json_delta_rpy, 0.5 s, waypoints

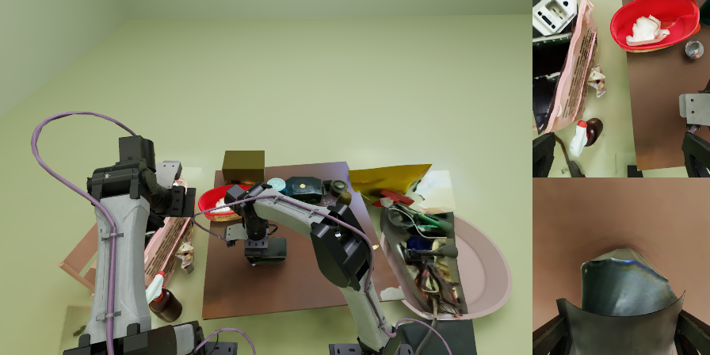R 282 76 85, 1 1 -100, 100 2 1, 67. L 268 277 313, 49 2 -87, 0 -100 -2, 88. Camera -122 32 818, 70 2 -72, 1 -100 -1

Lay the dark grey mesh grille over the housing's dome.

{"right": {"position": {"x": 2.6, "y": 1.8, "z": -0.8}, "rotation": {"roll": 1.5, "pitch": -0.5, "yaw": 0.1}, "grip": 0.70}, "left": {"rotation": {"roll": -0.1, "pitch": 0.0, "yaw": 0.0}, "grip": 1.00}}
